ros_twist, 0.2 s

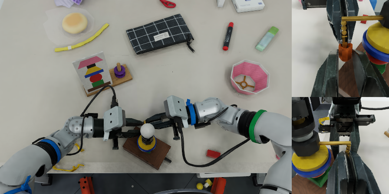R 276 -1 92, 1 97 -25, 100 -1 0, 5. L 275 14 69, -4 -95 -30, -100 5 0, 17. Camera 76 32 671, 43 -7 -90, -15 -99 0

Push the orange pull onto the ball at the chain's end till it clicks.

right_twist: {linear: {x: 0.000, y: -0.002, z: -0.004}, angular: {x: -0.02, y: 0.01, z: -0.01}}
right_gripper: {position: 0.000}
left_twist: {linear: {x: 0.001, y: -0.001, z: 0.002}, angular: {x: -0.01, y: -0.01, z: 0.00}}
left_gripper: {position: 0.027}
